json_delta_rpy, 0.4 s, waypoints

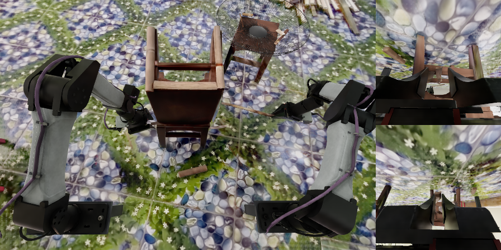R 434 -461 136, 4 34 -94, -99 15 1, 15. L 380 161 145, 4 -22 -97, 98 22 -1, 49. Camera 45 -2 899, 40 -2 -92, 0 -100 2

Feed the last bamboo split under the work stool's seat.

{"right": {"position": {"x": 23.0, "y": 36.6, "z": 24.7}, "rotation": {"roll": -1.4, "pitch": 0.4, "yaw": 13.1}, "grip": 0.00}, "left": {"position": {"x": 0.9, "y": 0.7, "z": 0.2}, "rotation": {"roll": -0.1, "pitch": -0.1, "yaw": -0.1}, "grip": 0.55}}
